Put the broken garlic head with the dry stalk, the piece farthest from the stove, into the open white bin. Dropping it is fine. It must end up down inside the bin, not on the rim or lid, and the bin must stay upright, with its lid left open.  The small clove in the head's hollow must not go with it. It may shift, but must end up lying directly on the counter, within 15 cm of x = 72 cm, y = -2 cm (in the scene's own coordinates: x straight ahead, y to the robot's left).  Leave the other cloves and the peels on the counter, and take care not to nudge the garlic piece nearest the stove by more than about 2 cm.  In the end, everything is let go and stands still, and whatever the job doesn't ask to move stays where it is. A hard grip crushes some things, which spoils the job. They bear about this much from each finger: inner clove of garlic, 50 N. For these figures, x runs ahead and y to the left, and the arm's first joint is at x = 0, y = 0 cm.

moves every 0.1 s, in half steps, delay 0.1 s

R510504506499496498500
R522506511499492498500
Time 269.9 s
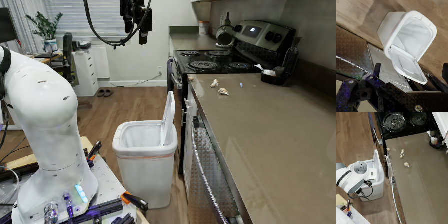C528 R475523408491596525443474578088e391475315

R548514524495484496500
R572520535494476494500
R605530554491464491500
R631536567489456492500
R649544580488450491500
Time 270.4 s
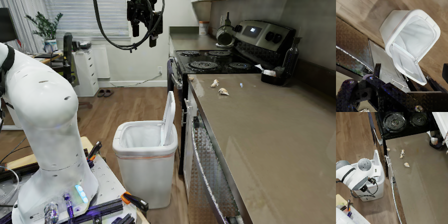C528 R483526412492597522434478571088e398470320

R661550585486448492500
R666554589485448490500
R668556588485450490500
R666558589485452490500
R665558587487452489500
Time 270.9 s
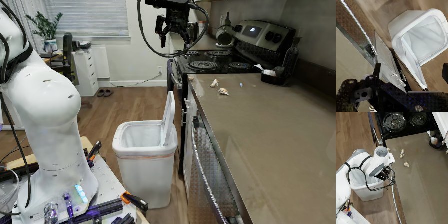C528 R508536425492599513414487550088e422459339

R664562585487454489500
R664564585490458490500
R663570584490460490500
R662574582490464490500
R655576579492468490500
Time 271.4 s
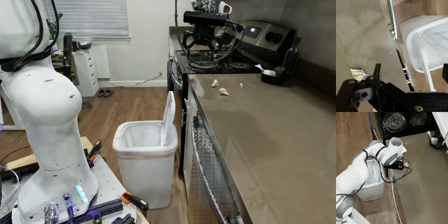C528 R534549439495600506404493527088e444461361

R649576575492472490500
R634568565493476492500
R622562558496480493500
R604550548496484493500
R587540541499486494500
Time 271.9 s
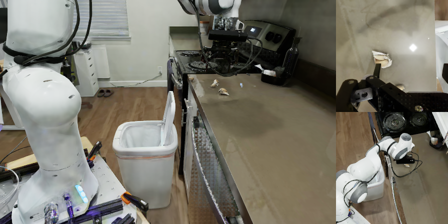C528 R555564450497600501401497512088e462471379

R569526533500488496500
R553514526500490496500
R535502517501494497500
R523496512
R515492506
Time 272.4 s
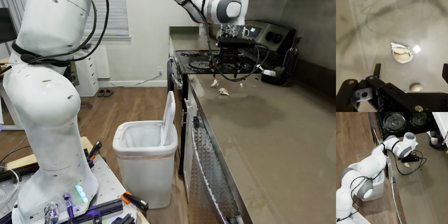C528 R564570454499600500400500508088e469479385

R511490503
R508492502
R507492501
R505494502
R505494502
R505494502
R505494502
R505496502
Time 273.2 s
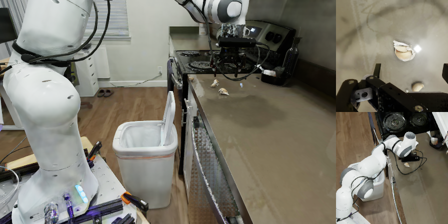C528 R565569455500600500400500508088e469479385

R504498500
hold
hold
hold
hold
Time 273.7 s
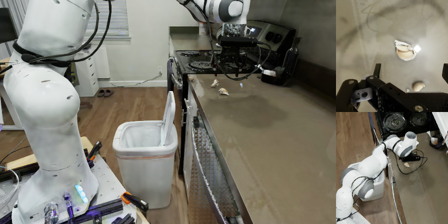C528 R566569455500600500400500507088e470480385

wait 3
R499508503500500500478
R498518505500500500478
R499542507500500500481
R500564509499500498490
R502574508
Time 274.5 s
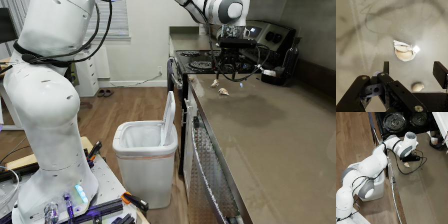C528 R565571455499600500400499506066e471481386

R504578507
R502566503
R501552502
R500536500
R500524500
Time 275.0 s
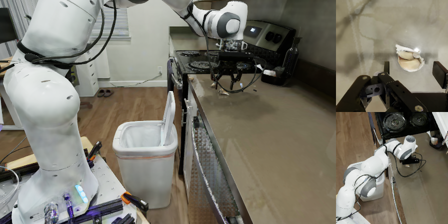C528 R566584456498600498400499506065e473484389

R500512500
R498506501
R498504501503502498460
R498504501503502498460
R500504500503502498460
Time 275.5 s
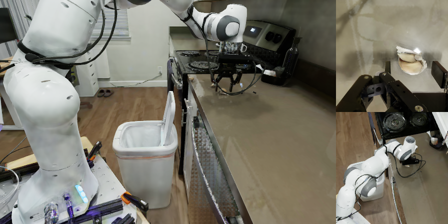C528 R566585456499600498400499506058e473485389

R498504501503502498460
R498504501503500498460
R498504501503500498462
R498504501503500498462
R498504501503502496462
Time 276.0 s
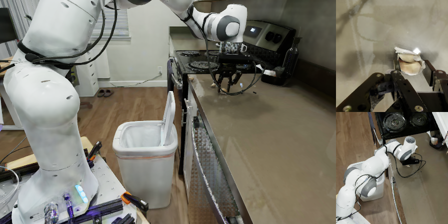C528 R566585456499600498400499506038e473485389

hold
hold
R497502499
R497502499
R495492498
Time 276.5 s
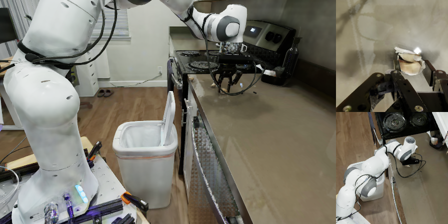C528 R566586457499600499400499506038e473485389

R495484498
R495462498
R495440498
R494424497
R491414496
R492426493
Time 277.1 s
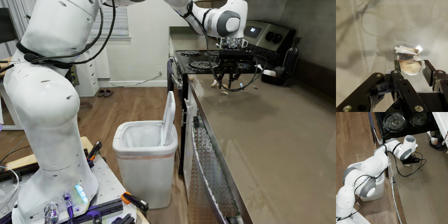C528 R567579457500600500400500506038e472483388

R492442493
R493466492
R495482491
R495492491
R495492491
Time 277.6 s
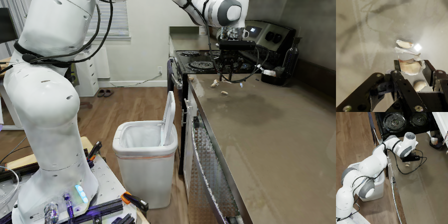C528 R566572457500600501400500505038e471481386

R498492492
R499492494
R499492494
R499492494
R499492494
R499492494
R499492494
R500492496
R498494497
R499496498
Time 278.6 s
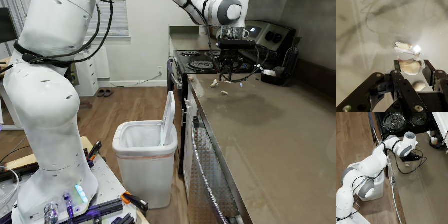C528 R566571457500600500400500506038e471481386

hold
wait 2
R488498502
R474498507
R446496518
R419498527
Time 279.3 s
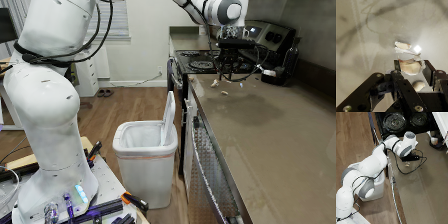C528 R565571457500600500400500507038e470480386

R382500538
R355502544
R337506549
R328512549
R325518547
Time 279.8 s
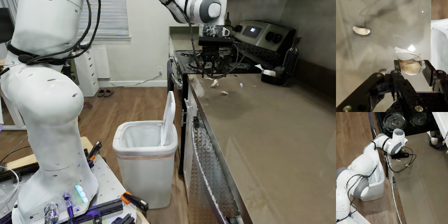C528 R544571466499600498400499507038e461475386

R327524543
R331534541
R335540541
R340548541
R343554543
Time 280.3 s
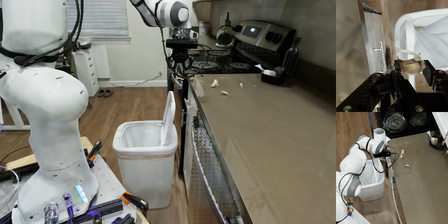C528 R511575477499600498400499506038e450469384

R348564543
R351572544
R363578542
R373582543
R394584540
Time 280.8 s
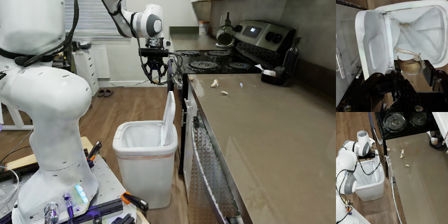C528 R482586486499600498400499506038e444469386

R411584538
R431576532
R445566528
R462550523
R474538519
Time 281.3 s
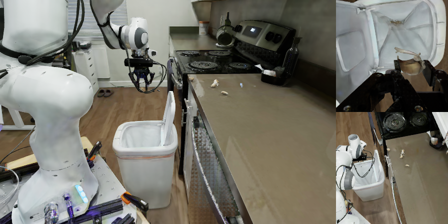C528 R465599491500600498400500506038e441472392

R487526514
R495516512
R499512510504500500524
R499510510504500500524
R499510510504500500524
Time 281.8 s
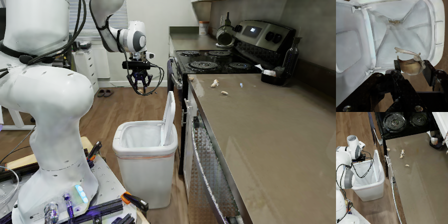C528 R463601492500600498400500506041e441473394

R499510510504500500517
R499512510504500500508
R498512505
R497510502
R498508501
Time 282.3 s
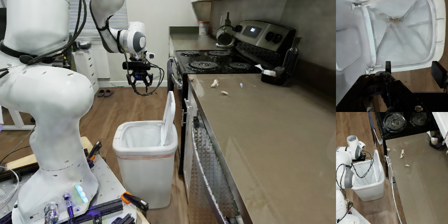C528 R463602493500600499400500506061e441473394

R497506499
R497504499
R497504499
R497504499
R497504499
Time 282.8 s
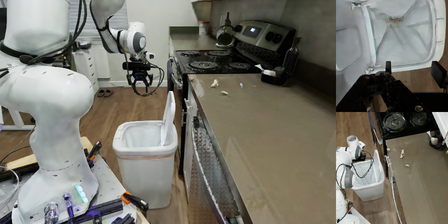C528 R463602493500600500400500506061e441473395

R497504499
R497504499
hold
hold
hold
R500492500500500500526
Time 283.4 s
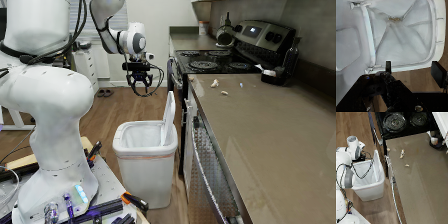C528 R463603493500600500400500506061e441473395

R501484502500500500526
R500466500500500500523
R501446502500500500515
R502420499500500500507
R500400496
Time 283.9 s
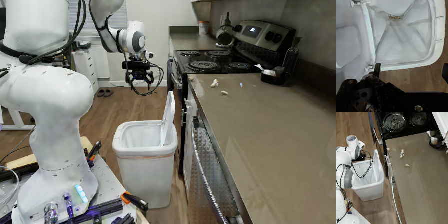C528 R463600494500600501400500506088e441472393

R500400491
R499406489
R498430488
R497448490
R495470491
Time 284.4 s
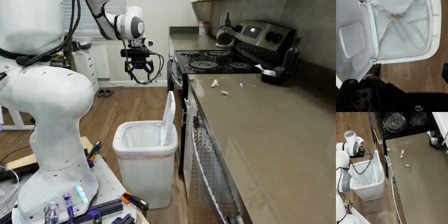C528 R463586494502600502400502506087e439468387

R496482493
R496488493496500505500
R496488493
R496488493
R494488494
R494488494
R496488497
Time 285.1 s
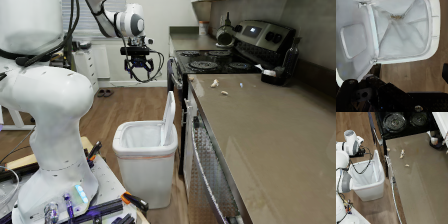C528 R463584493501600501400501506087e439468386

R497490499
R497494499
R497496499
hold
hold
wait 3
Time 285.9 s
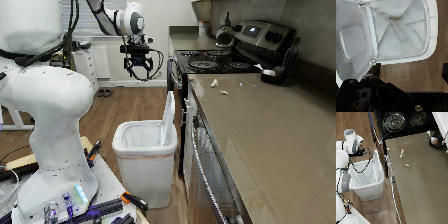C528 R463583493500600500400500507087e439468386

hold
hold
hold
hold
hold
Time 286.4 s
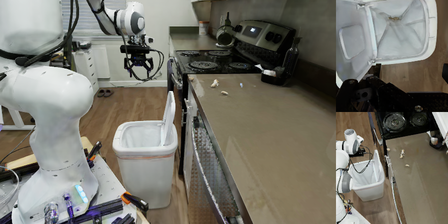C528 R463582493500600500400500506087e439468386

hold
hold
hold
hold
hold
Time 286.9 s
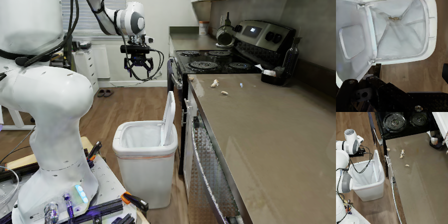C528 R463582493500600500400500506087e439468386

done
